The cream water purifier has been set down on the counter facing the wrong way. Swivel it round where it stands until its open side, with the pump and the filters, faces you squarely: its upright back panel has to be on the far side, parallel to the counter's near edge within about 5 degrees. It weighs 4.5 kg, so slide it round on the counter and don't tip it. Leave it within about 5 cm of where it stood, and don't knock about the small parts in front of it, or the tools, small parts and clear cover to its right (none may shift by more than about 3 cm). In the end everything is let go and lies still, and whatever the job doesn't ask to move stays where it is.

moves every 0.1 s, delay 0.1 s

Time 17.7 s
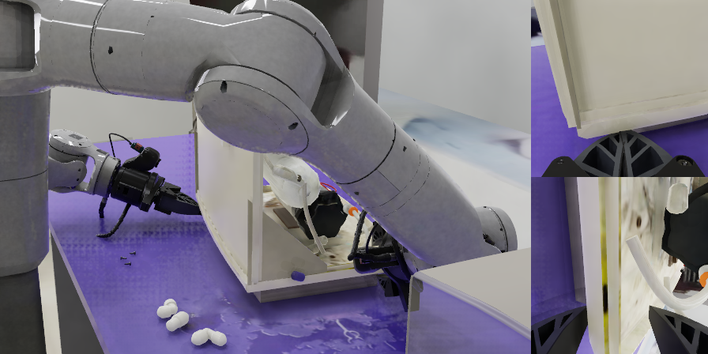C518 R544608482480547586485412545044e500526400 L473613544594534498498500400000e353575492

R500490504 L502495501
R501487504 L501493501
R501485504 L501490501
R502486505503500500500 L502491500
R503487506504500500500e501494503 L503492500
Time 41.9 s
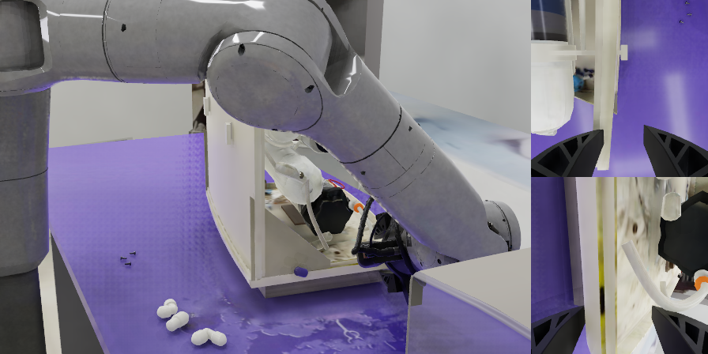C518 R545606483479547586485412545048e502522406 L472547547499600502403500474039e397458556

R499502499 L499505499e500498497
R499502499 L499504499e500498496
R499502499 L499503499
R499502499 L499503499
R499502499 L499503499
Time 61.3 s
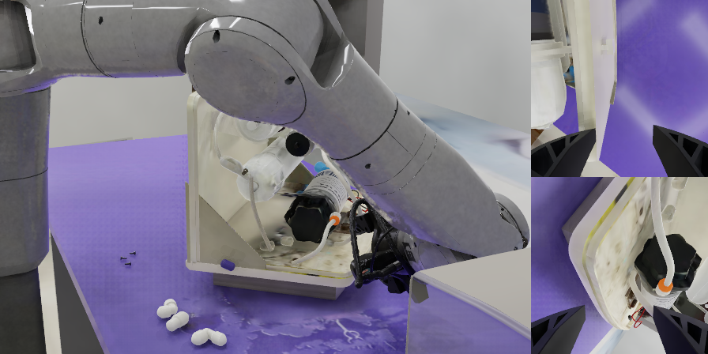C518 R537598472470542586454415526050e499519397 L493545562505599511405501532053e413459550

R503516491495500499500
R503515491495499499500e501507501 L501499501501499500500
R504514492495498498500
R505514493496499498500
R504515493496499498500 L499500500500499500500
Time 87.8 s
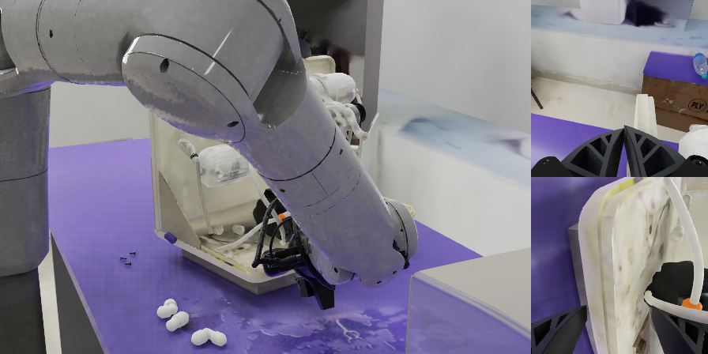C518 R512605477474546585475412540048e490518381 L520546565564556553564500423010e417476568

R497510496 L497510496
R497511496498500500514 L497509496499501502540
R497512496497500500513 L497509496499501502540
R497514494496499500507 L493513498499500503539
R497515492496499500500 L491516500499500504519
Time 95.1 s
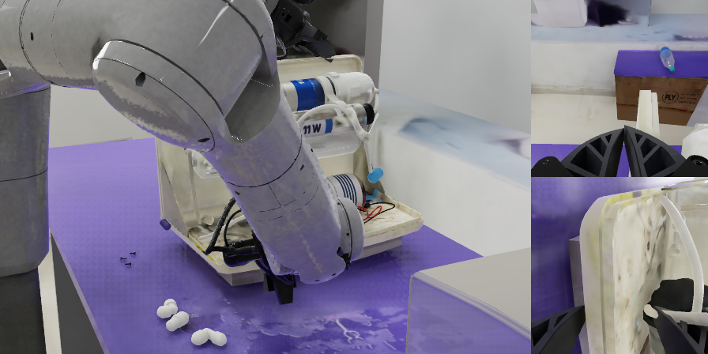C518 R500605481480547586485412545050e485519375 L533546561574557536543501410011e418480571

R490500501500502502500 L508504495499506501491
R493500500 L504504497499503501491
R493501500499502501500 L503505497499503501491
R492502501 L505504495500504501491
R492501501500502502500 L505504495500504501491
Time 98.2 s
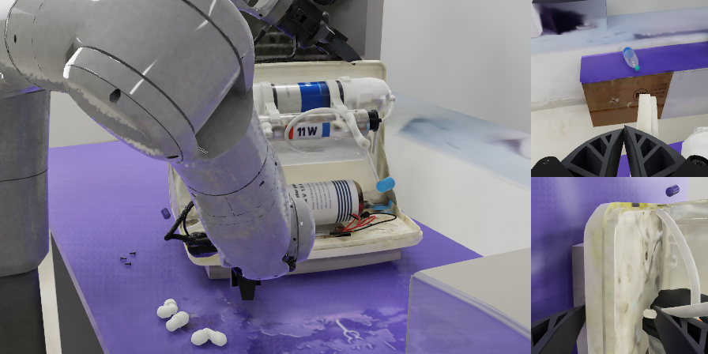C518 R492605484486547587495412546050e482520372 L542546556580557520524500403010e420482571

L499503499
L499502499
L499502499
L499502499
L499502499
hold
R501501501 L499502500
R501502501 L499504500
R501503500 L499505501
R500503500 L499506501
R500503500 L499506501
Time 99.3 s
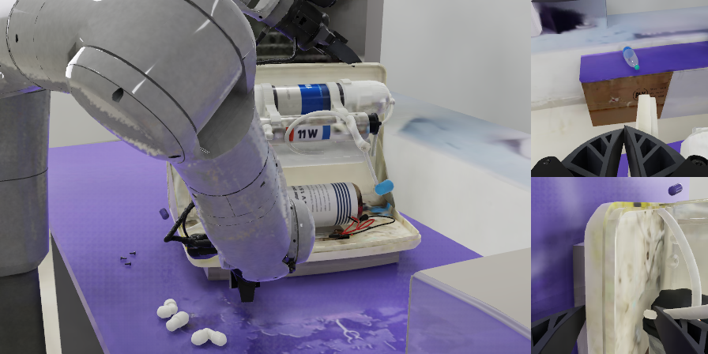C518 R492606484486547587495412546050e482520373 L542548556580557520524500403010e420482571

R500503500 L499505500
R500504500499500500514 L499504500500500501540
R500506500499500500511 L498504501500500501540
R500509498 L497507503500500502540
R499512496 L496510504500500502520
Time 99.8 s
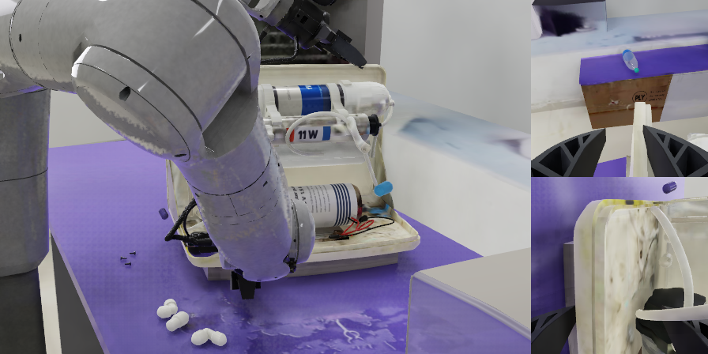C518 R492605485486545588495411544062e483520373 L543546555581556519523500403052e420482571

R499511495 L495510504500499502507
R500511494 L495510504
R500511494 L495510503500500503500
R500511494497500500500 L496510503500500503500
R499510494497501500500 L497507503
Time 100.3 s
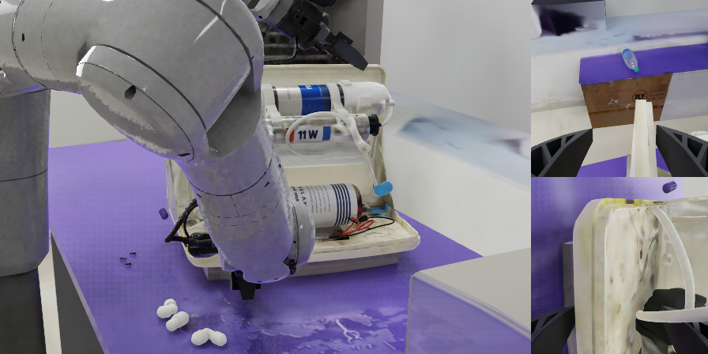C518 R492605485486545588495411544061e483520374 L543547556580556519523500403058e420482571

R499509495 L498505502
R499506496 L498504501
R500504497 L499502500
R500503498
R500502499
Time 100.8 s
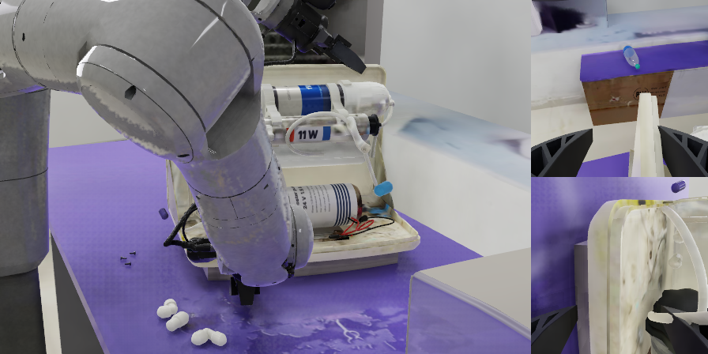C518 R492607484486546587495411546061e483521374 L542548556580557520524500403058e420482571

hold
hold
hold
R501499501500499500485 L500502501500500500482
R501499503500499500485 L501504501500499500482
R501498504500499500492 L501505501500499500490
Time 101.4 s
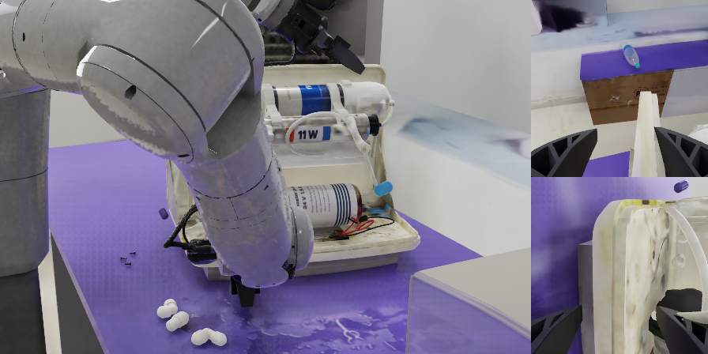C518 R492608484486547587495412547047e484521374 L542549557580557520524500403042e420482571

R501498504 L501503499
R501499502 L501501499500500500460
L501500499500500500460
L500500499500500500474
L500499502500500500491
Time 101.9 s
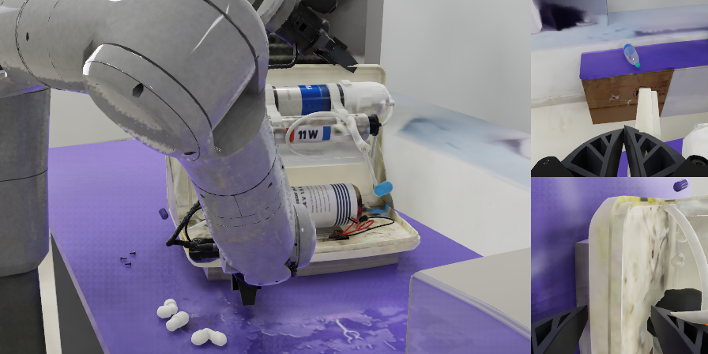C518 R493608485486547587495412547046e484520375 L542550556579557520524500403010e421483571

L500499502500500500491
L500499502500500500491
R500497501 L500495501
R500494501 L500491500
R500493502 L501488499
R500491502 L502485498
R499492503 L503486497
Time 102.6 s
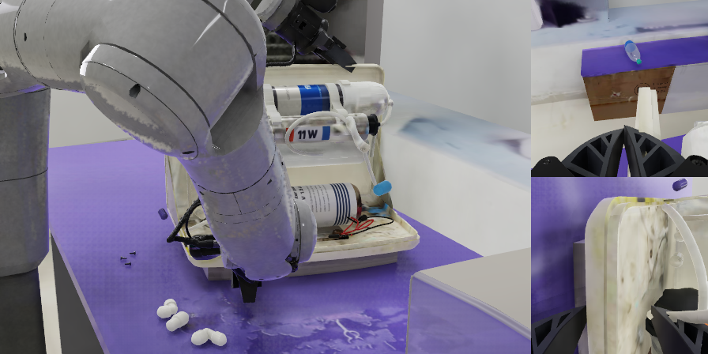C518 R493607484485549586494413548047e484520374 L541550557578560520525501403010e420482571

R499492503 L504486497
R499493504 L505486496500501497491
R499493504 L505486496500501497491
R499493504 L505486496500501497491
R499493504 L505486496500501497491
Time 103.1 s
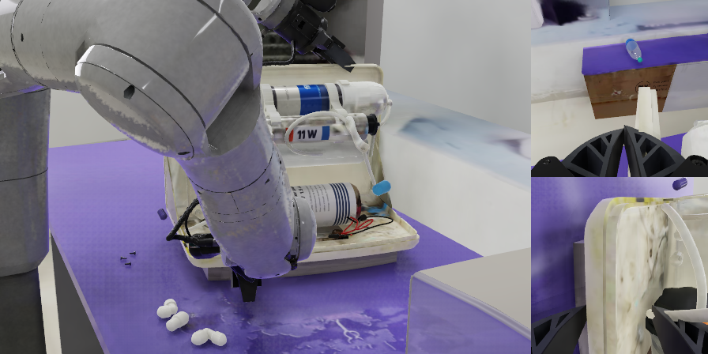C518 R493607484486549586494413548048e483520374 L541550557577560520525501403010e420482571

R500494504 L505487496500500497491
R500494504 L505488497500500497491
R500495504 L505490498500500497491
R500495503501499500507 L503492500
R500496503 L502495501
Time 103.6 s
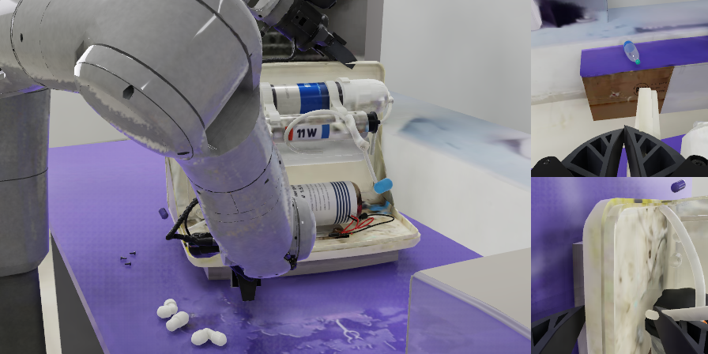C518 R492606485485548586495412548049e483520374 L542548556578559520524500403010e420482571

R500497502 L502497502
R500498501 L501498502
hold
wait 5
R500500500 L500501500500501500490
R499500501500501500500
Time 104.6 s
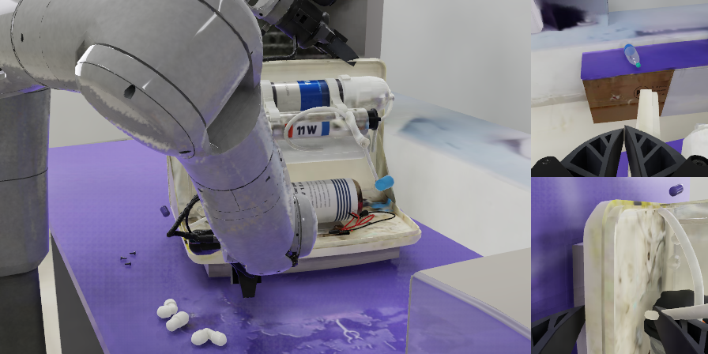C518 R492605485485548587494412547050e483520374 L542547556579558520524500403011e420481571

R497501501 L501502499500502500490
R496501501500502501500 L502503499500504500490
R495502501500503502500 L503505497500505501490
R494503501499503502500 L502507498500504502490
R492504501499503502500 L504508495500505502490
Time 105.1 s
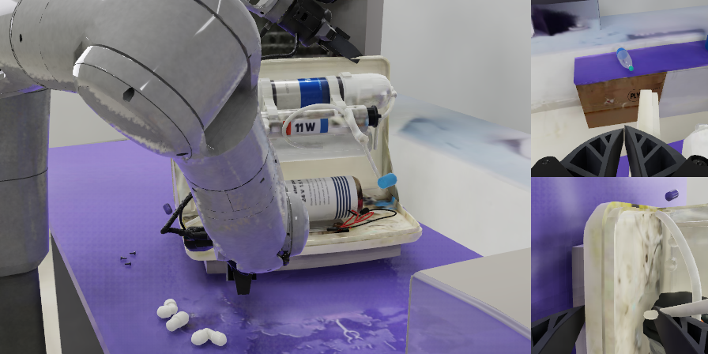C518 R491604487487547587497412547050e483520373 L544546555581557515519500402011e420482571

R491503502499504502500 L506507491500507501490
R491504502499504502500 L507507490500508501490
R490503503499504503500 L507507490500507502490
R490503503499504503500 L507507490500507502490
R489503503499503502500 L507507488500507501490
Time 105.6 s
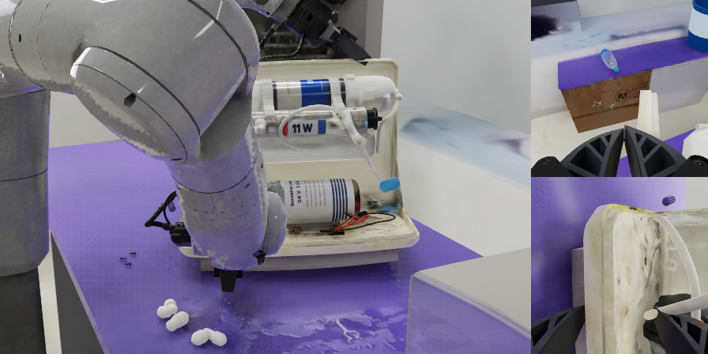C518 R487604489492547588503412547050e483521373 L548546551582557505506500400011e422483570

R489504504499503502500 L506506487500507501490
R488504504499503503500 L505507487499507502490
R489503504499503503500 L506506486499508502490
R490503505499503502500 L506506486499508501491
R491503506499503502500 L506505486499507501491
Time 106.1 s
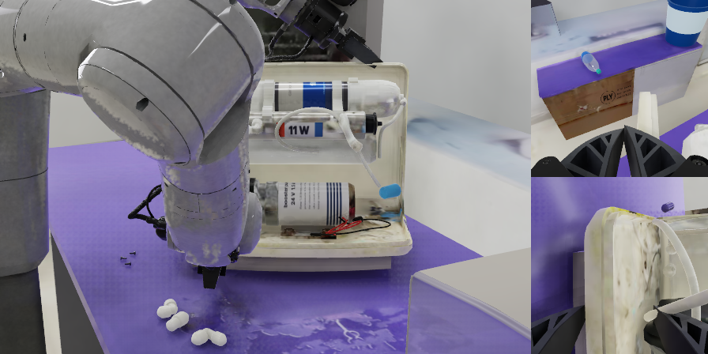C518 R483605491497547588510412547050e484522375 L552546545582557495493500400010e425484569

R490502506499502502500 L505505486499507501491
R490502506500502501500 L505505484499507501491
R491502506500503501500 L505505484499507501491
R491501507500503502500 L505505484499507501491
R491500507500503502500 L504505485499507501491
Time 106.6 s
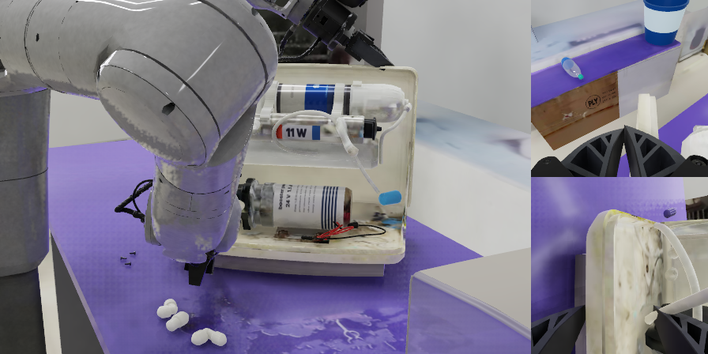C518 R480605494502548588517413547050e487523378 L556546539581557484480501402010e428485567

R491500507500503502500 L504504485499507502491
R492500508500502501500 L503505484499507502491
R492501508500502501500 L503504483499507501491
R493500508501503501500 L503505484499507501491
R494500506 L501505488498505501491
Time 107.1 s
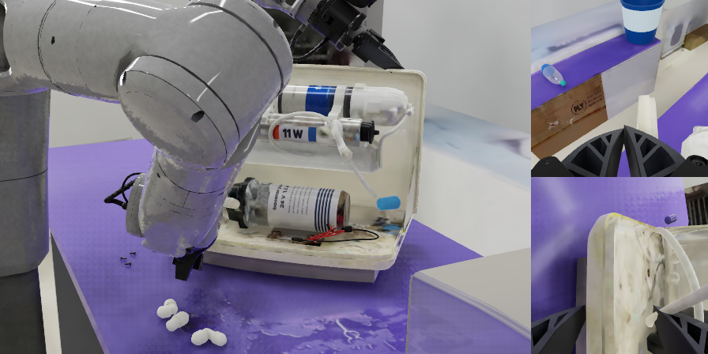C518 R477606498506548588522414546050e490525381 L558546533578557476470502405010e431486566

R495500505500501501500 L500505489498504502491
R495500506500502501500 L501505488498505502491
R495500506 L501505488499505501491e505507500
R495500505501501500500 L500505489499504501491
R496500505 L499505489498504502491
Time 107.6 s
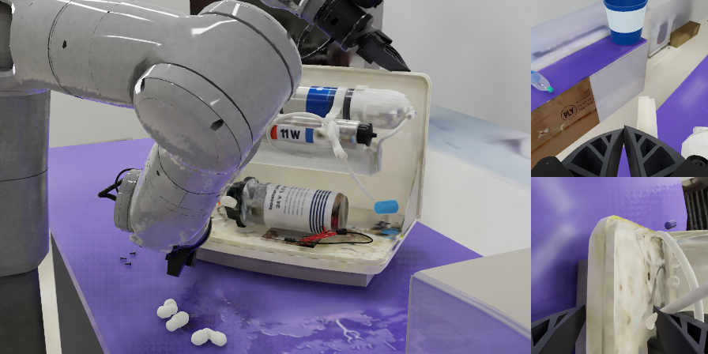C518 R476606500508548588526414544050e492527384 L559546529577557471463502407010e433487564

R497500505500501500500 L499505490498504502491
R497500505 L500505490498503502491
R497500504500501500500 L499505490498503502491
R498500504 L499505490498503501491
R498500504501501500500 L499505490498503501491
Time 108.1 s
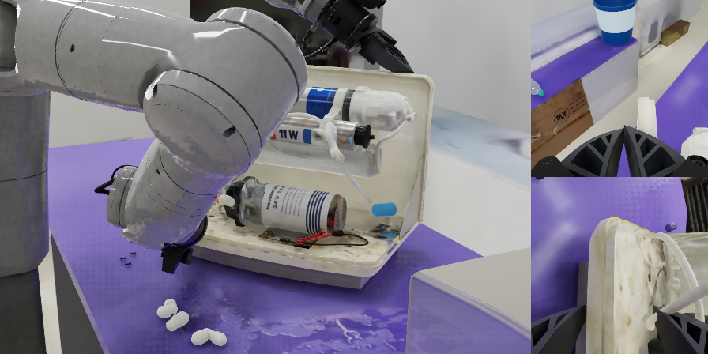C518 R475606502510548587528415544050e493528386 L560546527575558467458502409010e435488564

R499500504 L499505491498503501491
R499500502 L498504493498502502491
R500501501 L498505495
R500503500 L499506497
R500504500 L499507498
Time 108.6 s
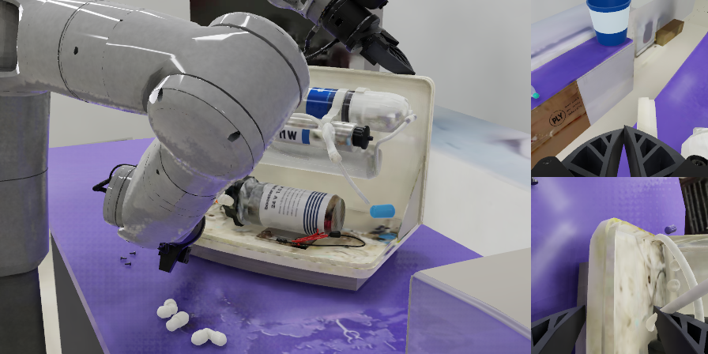C518 R474606502510547587529415543050e493529387 L560547526574558465456502410010e435488563

R499504499 L499508499
R499505499 L498509499
R499506499 L498509499
R499507498499499499514 L498509500498500501540
R499508497499500499511 L498509501498500502540
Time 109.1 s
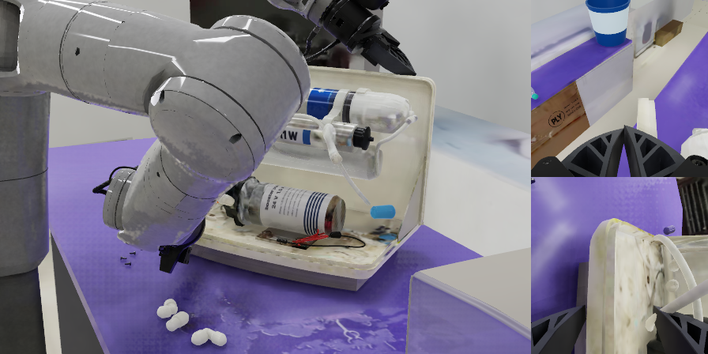C518 R474605503511546588528413541056e494530388 L562543525576554463455502411018e436489563

R498511496 L492522503500499506540
R498513496497499500500 L491527501500500507520
R498513495496499501500 L490527499499500507507
R498513494496499501500 L490527499500500507500
R499512494496500500500 L489528498500500507500
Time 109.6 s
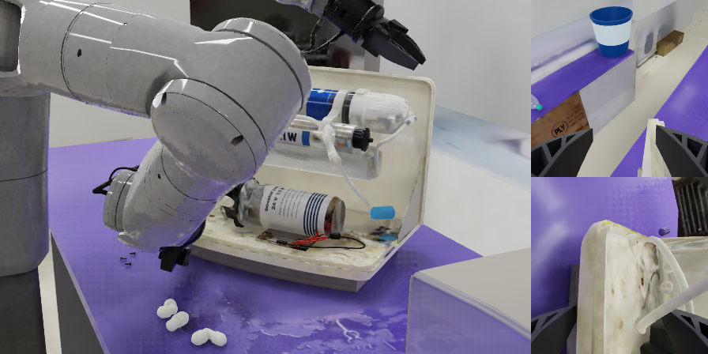C518 R474605504511545589528413540062e494530388 L563542526577553464456503410058e436489563

R499512494497500500500 L490527499500500507500
R498512494497500500500 L493518499499500504500
R499512494497500501500 L496511499
R498509495497500501500 L497507500
R499506497 L499503501
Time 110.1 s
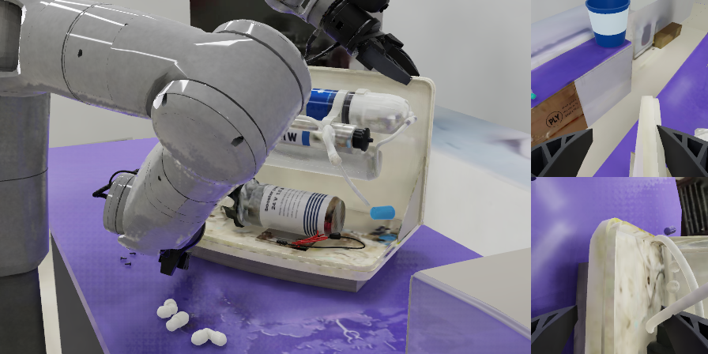C518 R474607503511546588528414542061e494530388 L560548526574557463456500410058e436490563

R499503498
R500502499
hold
hold
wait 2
R501499501500500500485 L500502500500500500482
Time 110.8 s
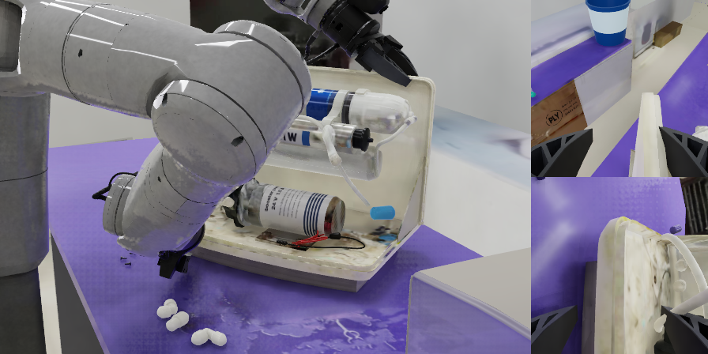C518 R474608503511547588529414543057e494530389 L560549526574557464456500410055e436490564

R501499503500499500485 L500504499500500500482
R502497504500499499492 L500505498500500500490
R502498503 L500503498
R501498502 L500501498501500500460
L500500498501500500460
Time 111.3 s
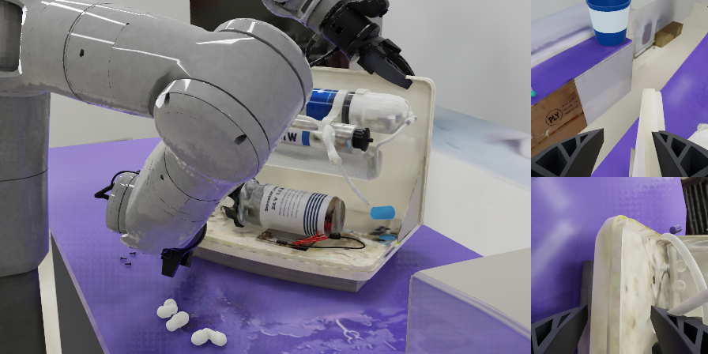C518 R475608503510547588528414543046e494530389 L560550526574557464456500410018e436490564

L499500497500501500474
L501499501500500500491
L501499501500500500491
L501499501500500500491
R500497501 L500495500
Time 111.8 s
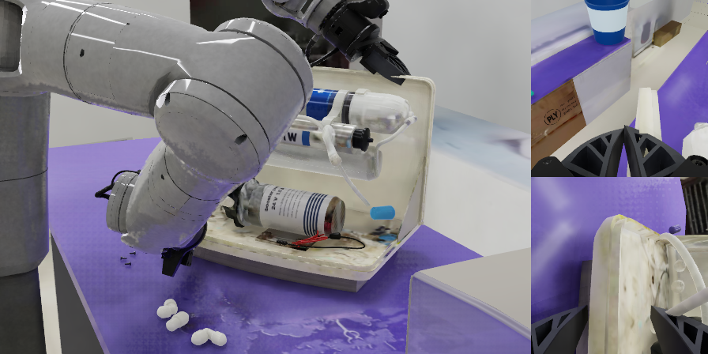C518 R475607504510547588528414543046e494530389 L560550525573557463456499410010e436490563

R500495501 L500491499
R501493501 L500488499
R501491502 L500485497
R501492503 L500485496
R502493503 L501486495
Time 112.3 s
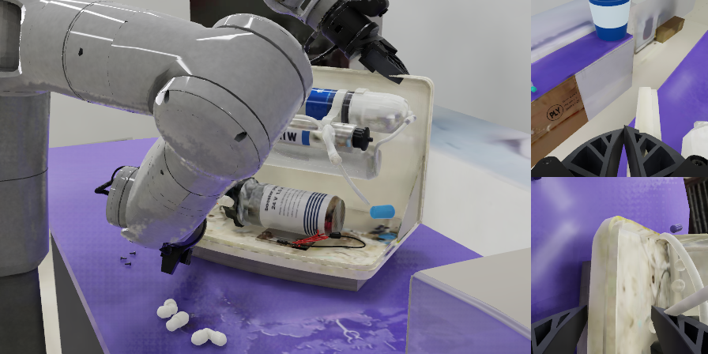C518 R474607503510549586528415545047e494529389 L559550526572559465457500410010e436489563

R502493503 L502487494
R501493503 L502487494
R501493503 L502487494
R502493503 L502487494
R502493503 L502487494
R501494503 L502487494
R501494503 L502486493
R501495503 L502486493499501498491
R501495503502500500507 L502486493499501498491
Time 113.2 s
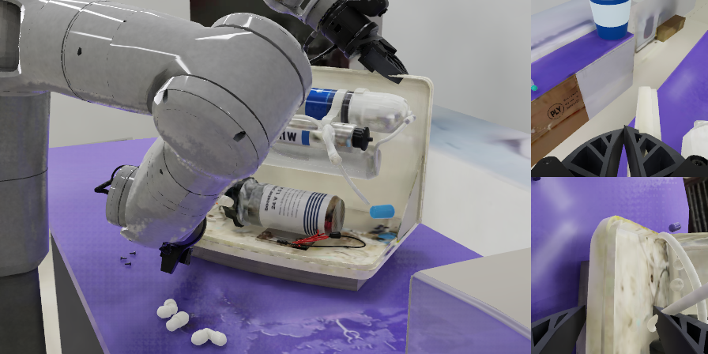C518 R474607503510549587528415545050e494529388 L559550527572560466457500410010e436489563

R501495503 L502486493498501497491
R501496503 L502486492498502497491
R501496503 L503486492498502497491
R501496503 L503486492498502497491
R502496503 L503486493498501497491
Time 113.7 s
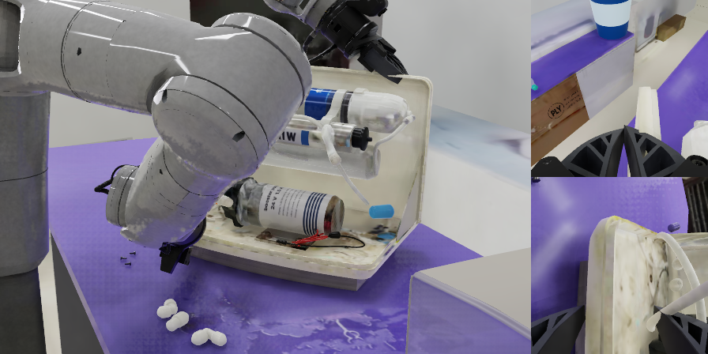C518 R474606503510549587529415545050e494529388 L559550527572560466457500410010e436489563

R502496503 L503486493498501497491
R502496503 L503486493498501497491
R502496503 L503486493498501497491
R502496503 L503487493499501498491
R502496503 L502489495
R502497503 L502491498
R501497502 L502494500
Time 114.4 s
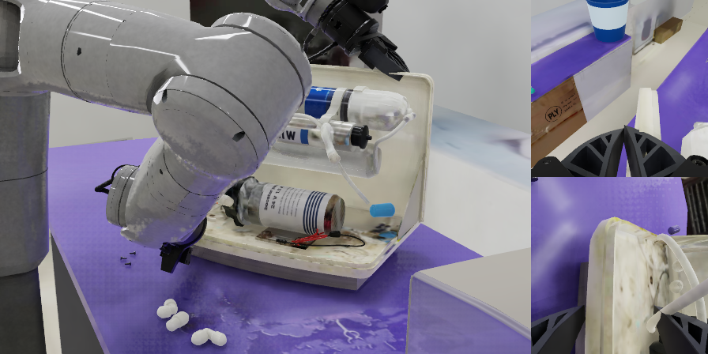C518 R475606503510548587529415544051e494529388 L559548525573559464456500410010e436489563

R500497502 L502496501
R499498501 L501498501
R499498501 L501498501
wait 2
R499500501 L501500500500501499491
R499500502500501500500
R498501503 L501502499500502500491
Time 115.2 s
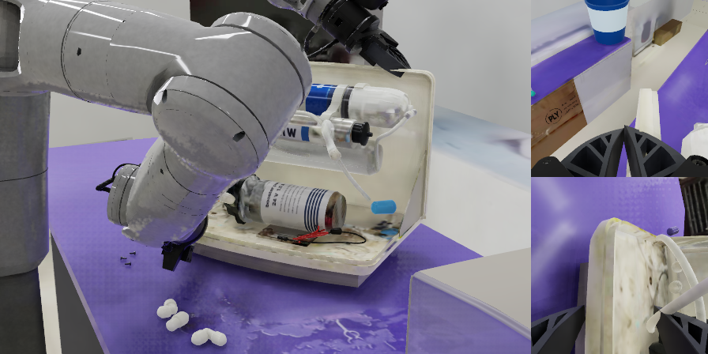C518 R475605504511548587528414543050e494529389 L560546525573558464456500410010e436489563

R496501503500502501500 L501504497500503501491
R495502504500502502500 L501505495500505501491
R494503504500502502500 L501506494500505501491
R495503506499503502500 L501506492500505500491
R495503507499504503500 L501506489500506500491
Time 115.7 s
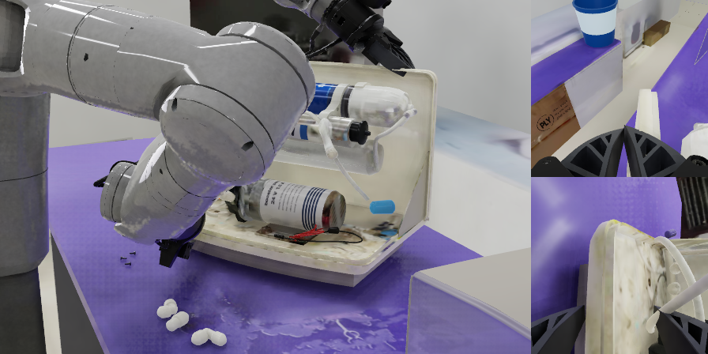C518 R475605506515547587532415541050e495532392 L561546522570557458449500414010e438490561

R493501508500503503500 L500505487500507501491
R494501509501503502500 L501505486500508501491
R495501509500504502500 L501505486501507500491
R496503508500504502500 L500505487501507500491
R495502509501504502500 L499505486500507501491
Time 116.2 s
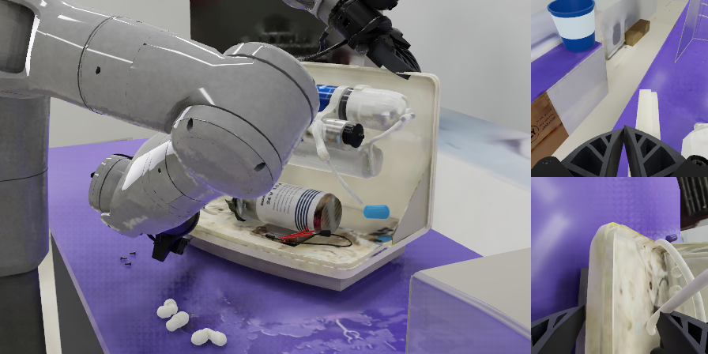C518 R473605511520547586538416538050e496537397 L561546514564558449438500422010e441491558

R496502509500504502500 L499505487500507501491
R497503509500503503500 L499505487500507501491
R497502509500503503500 L499505487500507500491
R498503509500504502500 L499505487500506500491
R497502509501504502500 L498505487500506501491
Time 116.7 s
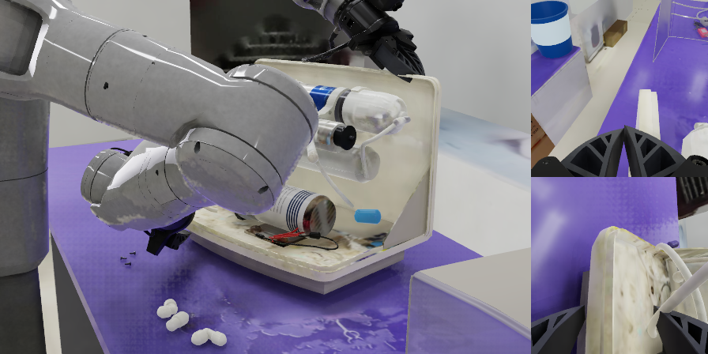C518 R473605515525548584544417534050e497542401 L560546507557557441428501430010e445493554

R497502510501504502500 L497505486500507501491
R499502510500504502500 L497504486499507501491
R499502510500504502500 L497505487500507501491
R499501509501504502500 L497505487500506501491
R498501506 L498505492500504501491
